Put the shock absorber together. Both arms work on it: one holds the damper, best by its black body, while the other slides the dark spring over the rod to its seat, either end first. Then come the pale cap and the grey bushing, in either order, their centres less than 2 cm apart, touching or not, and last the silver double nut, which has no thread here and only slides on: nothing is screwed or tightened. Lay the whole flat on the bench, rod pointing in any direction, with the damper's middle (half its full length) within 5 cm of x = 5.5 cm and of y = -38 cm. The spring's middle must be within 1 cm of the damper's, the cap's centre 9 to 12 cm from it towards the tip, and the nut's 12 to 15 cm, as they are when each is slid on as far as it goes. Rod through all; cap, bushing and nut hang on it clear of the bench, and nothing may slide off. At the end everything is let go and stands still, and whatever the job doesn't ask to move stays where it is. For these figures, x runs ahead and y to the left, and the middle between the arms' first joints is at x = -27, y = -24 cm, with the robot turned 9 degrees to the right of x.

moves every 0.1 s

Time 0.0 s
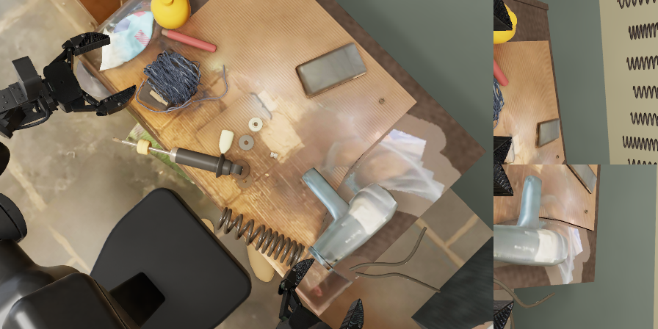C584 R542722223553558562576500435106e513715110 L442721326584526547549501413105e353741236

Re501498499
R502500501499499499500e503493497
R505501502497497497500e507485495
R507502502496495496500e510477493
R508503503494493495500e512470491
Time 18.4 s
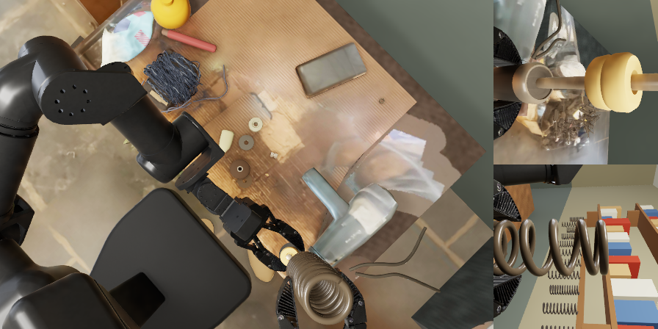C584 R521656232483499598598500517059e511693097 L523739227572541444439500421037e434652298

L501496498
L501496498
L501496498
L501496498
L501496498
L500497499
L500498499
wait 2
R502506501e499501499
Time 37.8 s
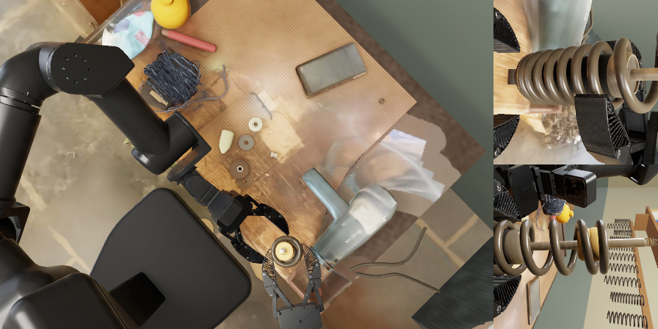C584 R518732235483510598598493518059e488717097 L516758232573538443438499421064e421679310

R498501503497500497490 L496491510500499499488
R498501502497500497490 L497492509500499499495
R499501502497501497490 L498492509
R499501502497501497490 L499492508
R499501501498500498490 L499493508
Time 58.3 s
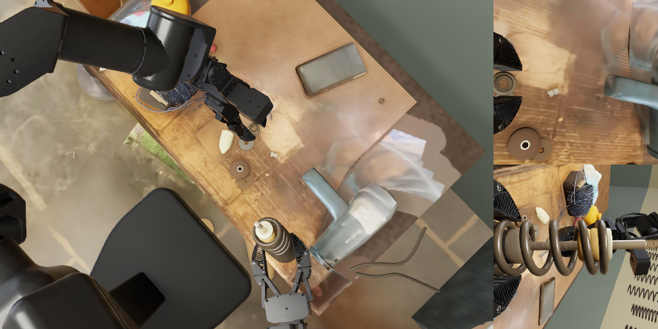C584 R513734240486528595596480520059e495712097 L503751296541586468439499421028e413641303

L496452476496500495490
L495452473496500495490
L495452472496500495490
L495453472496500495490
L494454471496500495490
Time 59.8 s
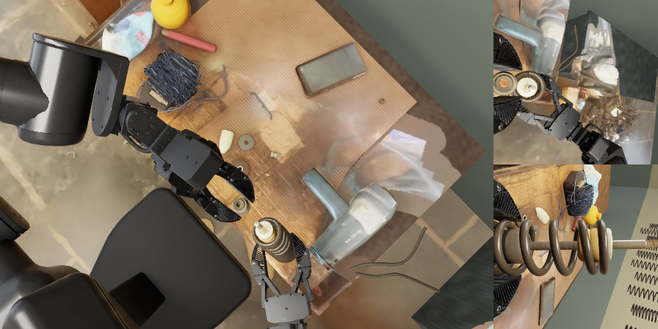C584 R513734240486528595596480520059e495712097 L497689253558566453440496420028e380618287

L500493492
L501497497
L500500499
hold
L505499496
L509498493
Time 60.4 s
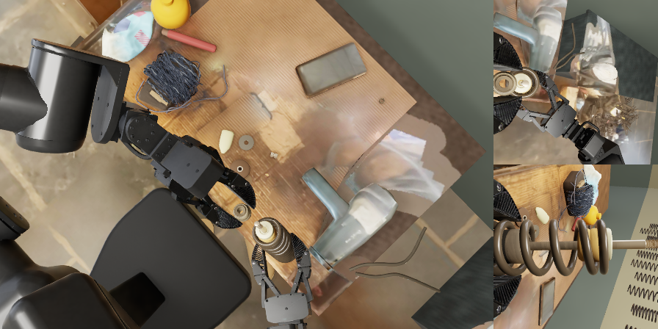C584 R513734240486528595596480520059e495712097 L498688251558566453440496420028e381617286

L508498494
L506498495
L506498496
L507498496
L506498496
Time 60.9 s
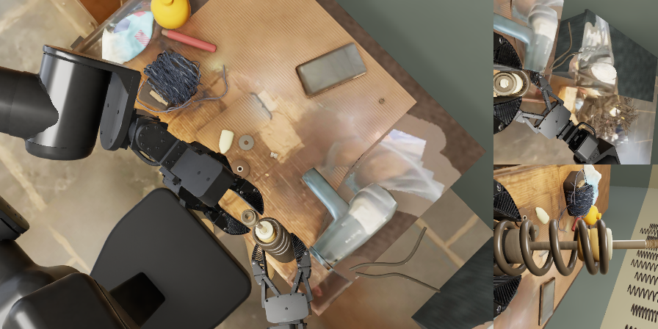C584 R513734240486528595596480520059e495712097 L501687248558566453440496420028e384616285

L504499497
L504500497
L505501496
L505500496
L503500498
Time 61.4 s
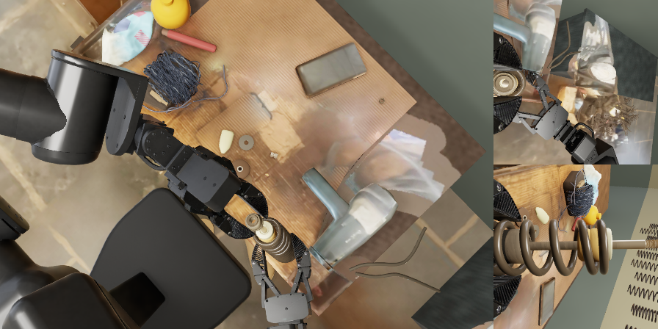C584 R513734240486528595596480520059e495712097 L502688247558566453440496420028e386615284

L502499499
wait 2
L501500500
L502501499
L502503499
L501504499
L502509497
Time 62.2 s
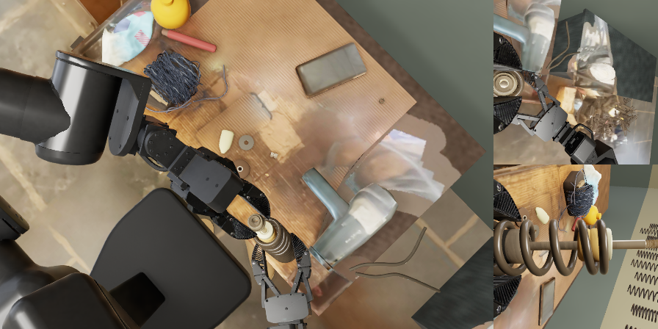C584 R513734240486528595596480520059e495712097 L503689247559566453440496420028e387615285

L503513496
L503517495
L503517495
L501511497
L501510498
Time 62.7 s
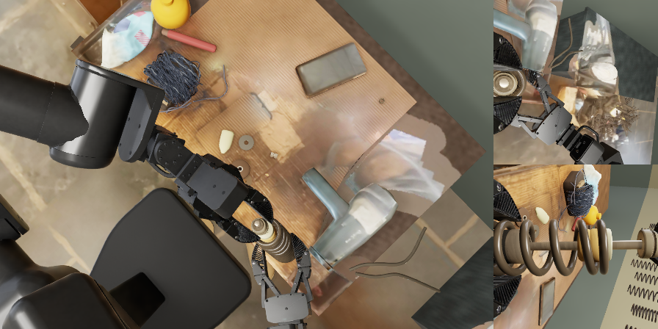C584 R513734240486528595596480520059e495712097 L505695245559566453440496420028e391616286

L502510498
L501511497
L501507498
L501506498
L501506498
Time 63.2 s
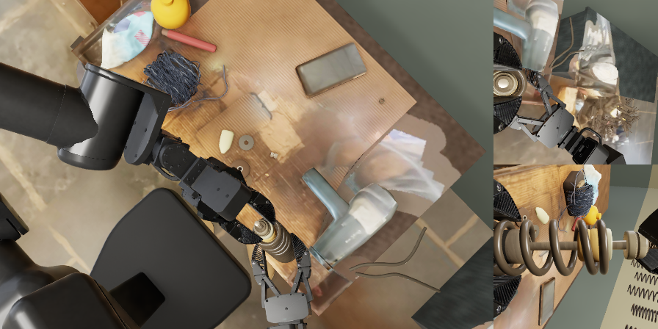C584 R513734240486528595596480520059e495712097 L506698244559566453440496420028e394617287

L501507498
L500505499
L500505499
L501505499
L501505499499500500516
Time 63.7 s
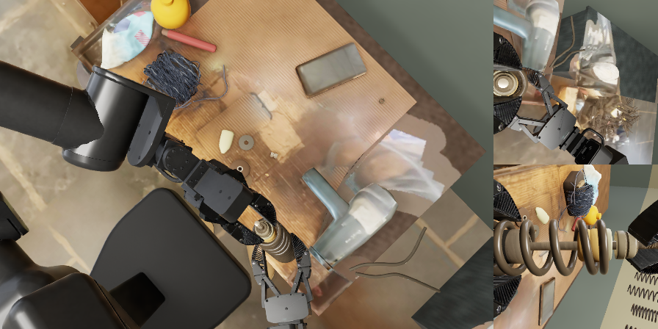C584 R513734240486528595596480520059e495712097 L507701243559566453440496420029e395618288

L500503499499500500516
L499501500500500500514
L499500500500500500506
hold
hold
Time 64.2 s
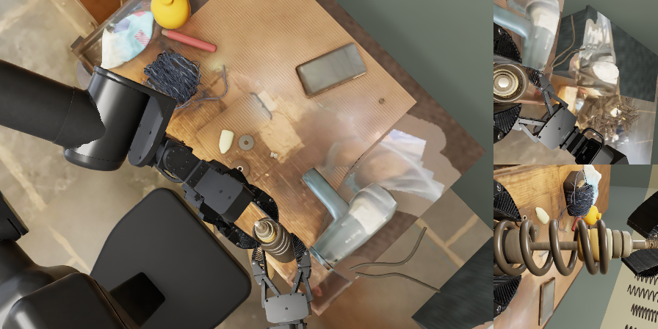C584 R513734240486528595596480520059e495712097 L506701243558566452440496420043e395618288

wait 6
L496501505501500501500
L491502510501499502500
L486507519503498504500
L482512526504497507500
L488509520503497505500
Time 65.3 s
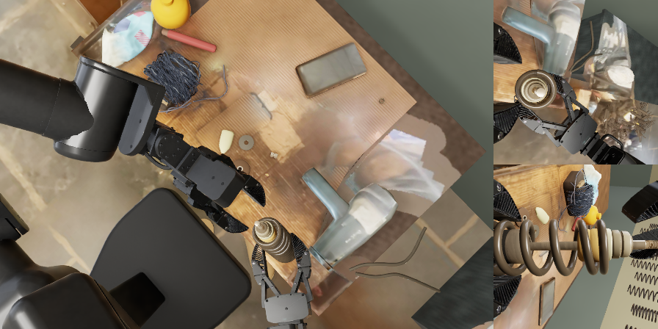C584 R513734240486528595596480520059e495712097 L500705251555571457442495418043e392617287

L495512521503497505500
L497520525505496508500
L497522525505496508500
L502523522504496508495
L506527523504496509495
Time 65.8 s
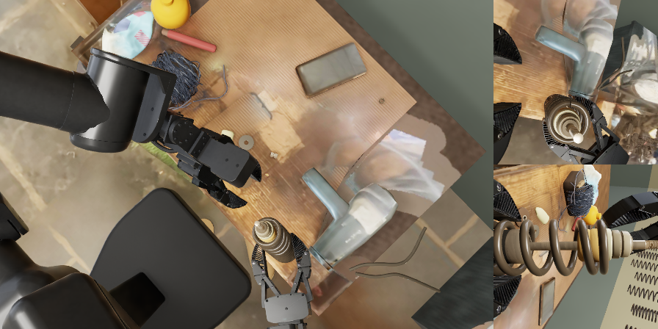C584 R513734240486528595596480520059e495712097 L500714263548581466449495414041e398617286

L507527520504496508500
L509528519505496508494
L511530519505495509495
L511529517505496509500
L512529516505496508494
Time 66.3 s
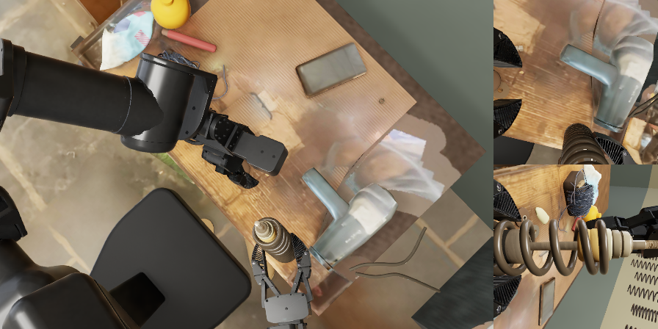C584 R513734240486528595596480520059e495712097 L505728272538590477456496410034e415619283

L514530515505496508495e534520506
L514529514504496508500e532524510
L516529510503496508494
L516531510504496508494
L514530510505496508500e534528501
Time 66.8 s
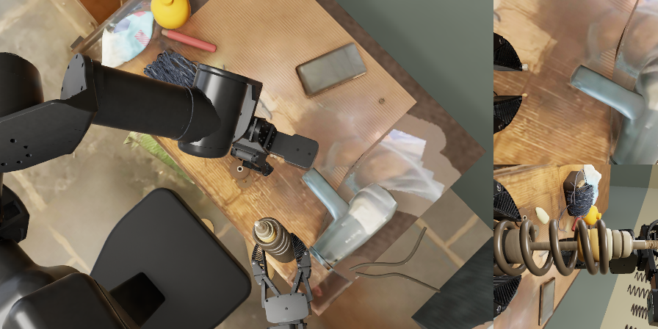C584 R513734240486528595596480520059e495712097 L511743280525596488463498407026e432628282

L511527509504497507500e526530506
L511521503502498505500
L508518502502498504500
L506514502502498504500e513520504
L504512503501498503500e509521509
